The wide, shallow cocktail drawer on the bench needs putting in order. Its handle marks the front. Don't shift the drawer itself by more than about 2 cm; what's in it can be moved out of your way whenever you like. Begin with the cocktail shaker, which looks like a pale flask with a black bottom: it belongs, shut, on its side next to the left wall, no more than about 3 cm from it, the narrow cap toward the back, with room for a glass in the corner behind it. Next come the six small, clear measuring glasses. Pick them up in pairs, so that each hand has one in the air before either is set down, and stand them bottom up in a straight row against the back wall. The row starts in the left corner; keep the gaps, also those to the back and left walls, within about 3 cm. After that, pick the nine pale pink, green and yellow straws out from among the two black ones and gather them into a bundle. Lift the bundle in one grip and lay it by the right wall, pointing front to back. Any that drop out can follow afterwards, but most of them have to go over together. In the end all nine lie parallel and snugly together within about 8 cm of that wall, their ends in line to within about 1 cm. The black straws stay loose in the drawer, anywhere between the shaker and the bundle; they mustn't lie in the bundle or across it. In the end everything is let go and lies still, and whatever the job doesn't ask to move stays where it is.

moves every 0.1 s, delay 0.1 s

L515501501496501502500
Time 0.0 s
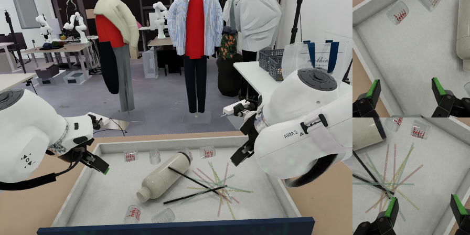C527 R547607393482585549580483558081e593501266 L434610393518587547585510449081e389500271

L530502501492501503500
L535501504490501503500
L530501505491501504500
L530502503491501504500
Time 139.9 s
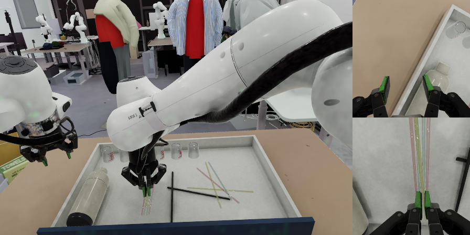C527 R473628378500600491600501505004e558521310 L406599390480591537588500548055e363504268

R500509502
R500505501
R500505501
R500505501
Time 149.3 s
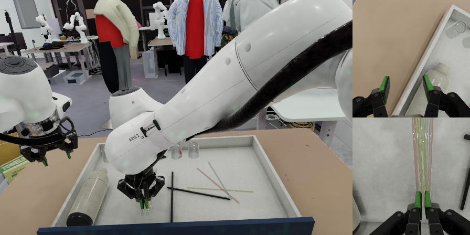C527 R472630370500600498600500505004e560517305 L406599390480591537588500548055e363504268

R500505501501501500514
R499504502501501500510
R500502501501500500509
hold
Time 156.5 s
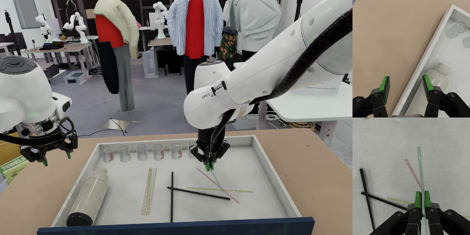C527 R518624401499600500598501518004e576512306 L406599390480591537588500548055e363504268

R480501501501502499496
R473500498501503500496
R461500496502503500496
R475501499
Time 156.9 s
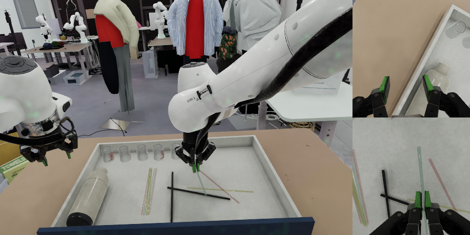C527 R506624400499600501599501515004e572514308 L406599390480591537588500548055e363504268

R479501500501503499496
R473500499501503499496
R461500496501503499496
R474501498
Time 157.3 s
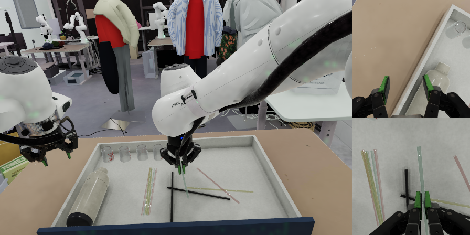C527 R494624398499600503599500511004e567516309 L406599390480591537588500548055e363504268

R479501501501503500496
R473500500501503500496
R463501496501503499496
R474502498
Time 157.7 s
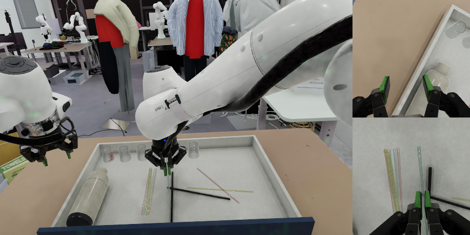C527 R483624397499600504600501508004e563520311 L406599390480591537588500548055e363504268

R483503502501502499496
R485503502501502500496
R481505498
R484505499501502500496
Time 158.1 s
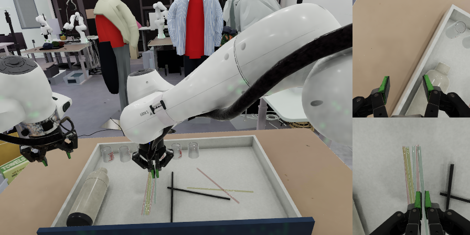C527 R475625396499600504600501506004e558523313 L406599390480591537588500548055e363504268

R493502502
R498505502
R500508502
R500510502
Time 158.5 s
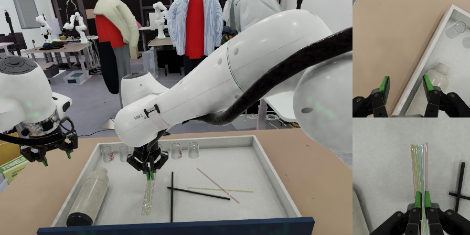C527 R474627396499600504600501505004e557524314 L406599390480591537588500548055e363504268

R499509502
R500506501
R500506501
R500506502
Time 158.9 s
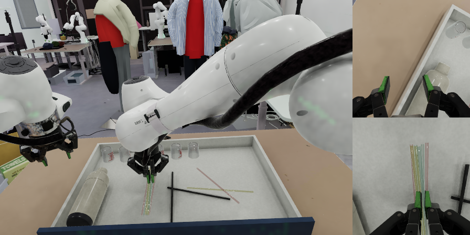C527 R474630396499600504600501505004e556525314 L406599390480591537588500548055e363504268

R500505502501500499514
R500503502501500499510
R499500501501500500509
hold
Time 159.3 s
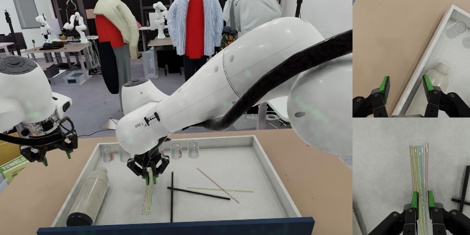C527 R473631396499600505600500505014e556526314 L406599390480591537588500548055e363504268

hold
hold
hold
hold
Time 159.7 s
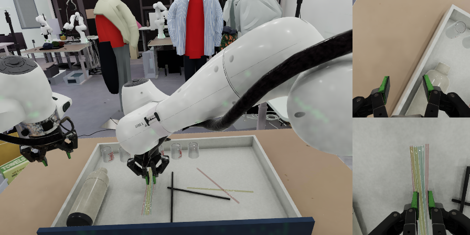C527 R473631396499600505600500505014e556525314 L406599390480591537588500548055e363504268

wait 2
R501490500
R501480500
R516481499499496499500
R530491499498491499500
R528501500498493500500
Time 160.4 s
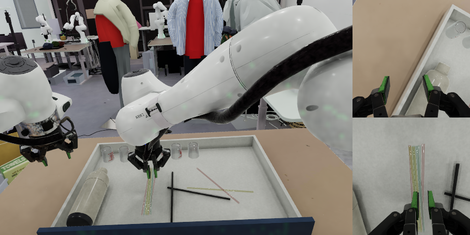C527 R479625396501600505599499511014e559522312 L406599390480591537588500548055e363504268

R526502499499493501500
R527501496498491501500
R533502498498491501500
R535501500498491501500
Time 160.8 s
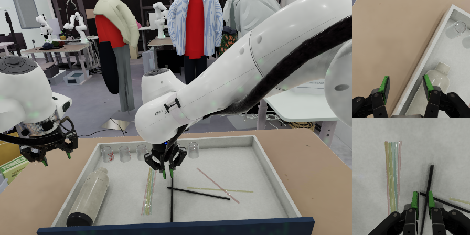C527 R492625397500600503598499522014e565517309 L406599390480591537588500548055e363504268

R531502498499490500500
R531502498499490500500
R533502499498490501500
R531502498498491501500
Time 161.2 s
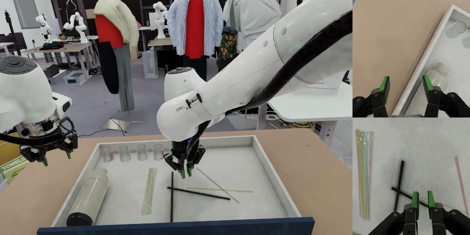C527 R506626396500600501593499536014e571513306 L406599390480591537588500548055e363504268

R529502499499492501500
R517500498499495500500
R513501498499495500500
R513501499499495500500
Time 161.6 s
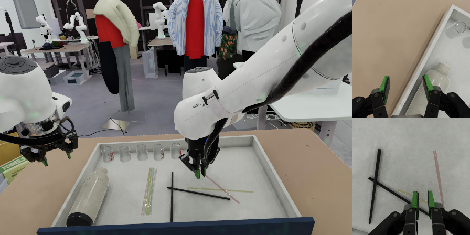C527 R515626396500600500590500544014e575511304 L406599390480591537588500548055e363504268

R516501500499496500500
R512500500499496501500
R507500499500497501500
R507500499500498500500
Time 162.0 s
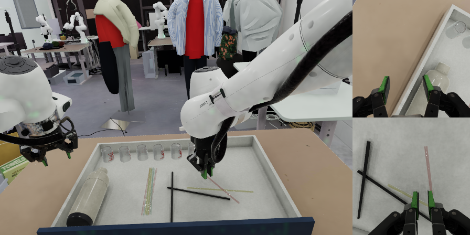C527 R520627396500600500588500548014e577510303 L406599390480591537588500548055e363504268

R507500499500498500500
R507500500499497500500
R508500500
R506500500499498500500
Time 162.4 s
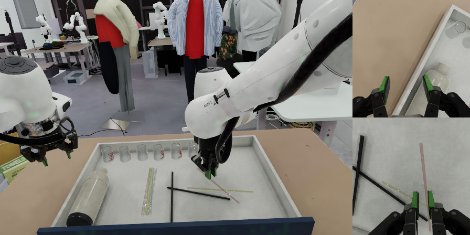C527 R524627396501600499586500551014e577510303 L406599390480591537588500548055e363504268

R502500499
hold
hold
hold
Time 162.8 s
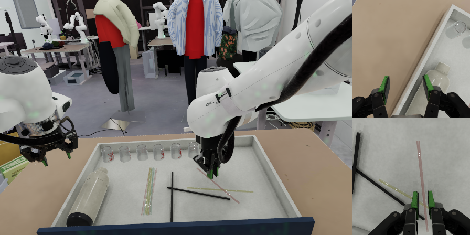C527 R524627396501600499585500552014e578510303 L406599390480591537588500548055e363504268

R500508500
R500517500
R499519501
R499514501
R500505501
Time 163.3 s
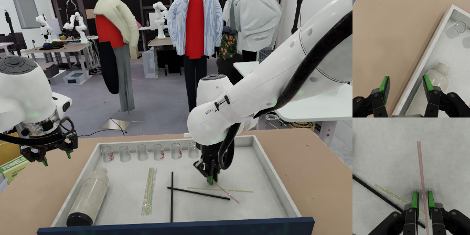C527 R524633396500600499585500552014e577511305 L406599390480591537588500548055e363504268

R501503500
R500503501
R500503501
R500502501501500500486
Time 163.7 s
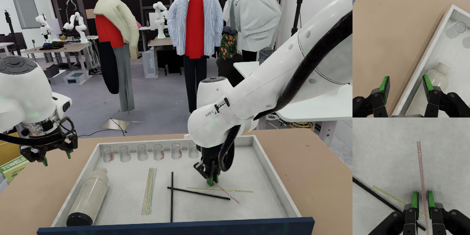C527 R524634396500600499585500552014e577511305 L406599390480591537588500548055e363504268

R500502501501500500486
R500502501500500500489
R500502500500500500495
R500496500
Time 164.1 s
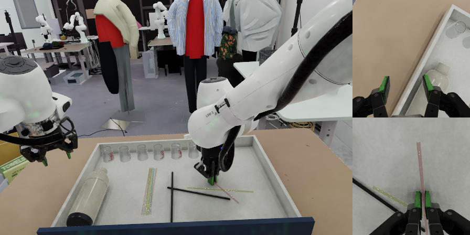C527 R524634396500600499585500552004e577511305 L406599390480591537588500548055e363504268

R500491500
R500478500
R500470499
R500479499
R500494499
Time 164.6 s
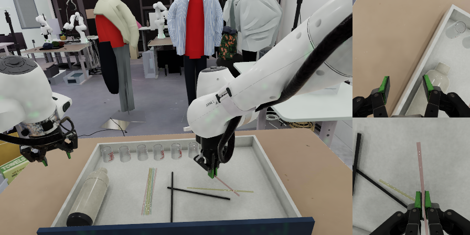C527 R524624396500600499585500552004e578509302 L406599390480591537588500548055e363504268

R500504500
hold
hold
hold
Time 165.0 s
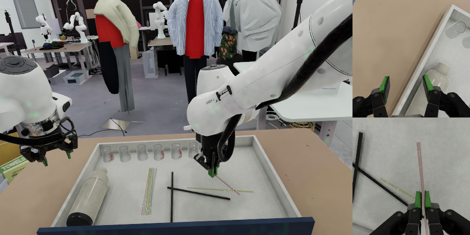C527 R524625396500600499585500552004e578509302 L406599390480591537588500548055e363504268

hold
hold
R485499499500505500496
R470498499500509500496
R459499500501511500496
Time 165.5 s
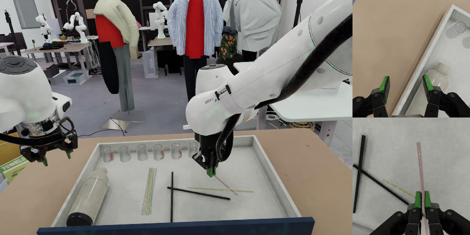C527 R518625395499600499589501547004e577510303 L406599390480591537588500548055e363504268

R477501502501507499496
R480500503501506499496
R473498501501509500496
R461498500501511500496
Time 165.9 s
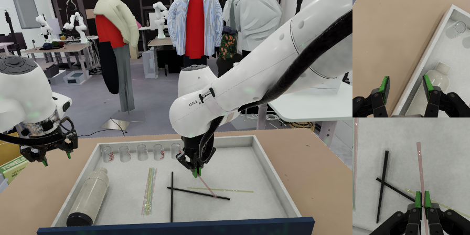C527 R507624395499600501593501536004e573512305 L406599390480591537588500548055e363504268

R476501500500507499496
R480500503500507499496
R473498503501509500496
R461498500501510500496
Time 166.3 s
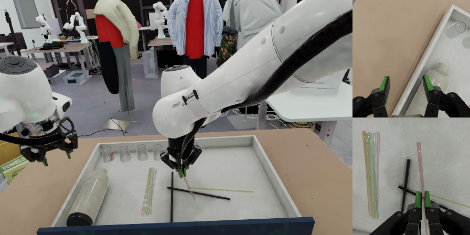C527 R495624395499600501597501524004e568515308 L406599390480591537588500548055e363504268

R476500500501507499496
R480499503501507499496
R474498503501509499496
R464499500501510499496
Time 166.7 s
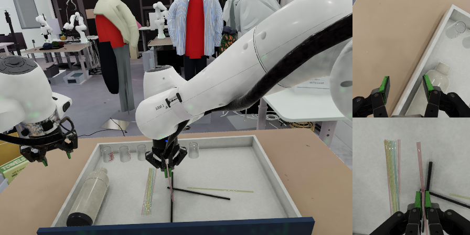C527 R484623395499600502599501512004e563519310 L406599390480591537588500548055e363504268

R475501502501507499496
R485502504501505499496
R486503502501505499496
R482505500501505499496
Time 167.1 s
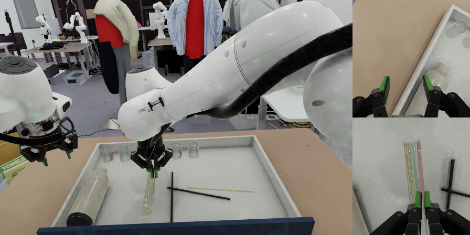C527 R475623395499600502600500503004e558523313 L406599390480591537588500548055e363504268

R486505501501504499496
R495502503
R499503503
R500507501
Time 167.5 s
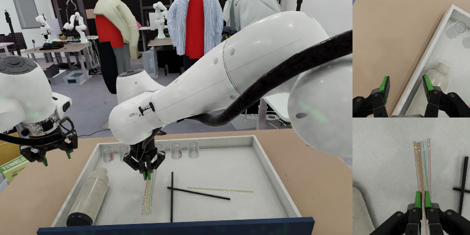C527 R471625395500600503600500500004e555525314 L406599390480591537588500548055e363504268

R500510501
R499509501
R500506502
R500505502
